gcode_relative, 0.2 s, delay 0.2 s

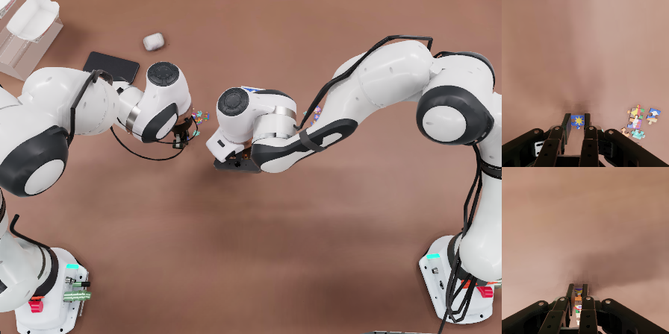R 313 10 18, -1 -7 -100, 11 99 -7, 14. L 375 185 27, 0 0 -100, 99 -11 0, 17. Camera -187 17 1302, 34 -1 -94, -3 -100 0

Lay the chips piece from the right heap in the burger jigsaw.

T1 G91 G1 X1.5 Y-0.6 Z0.1 A0.0 B0.0 C0.0 S13.6
T2 G91 G1 X0.0 Y0.0 Z0.0 A0.0 B0.0 C0.0 S16.8
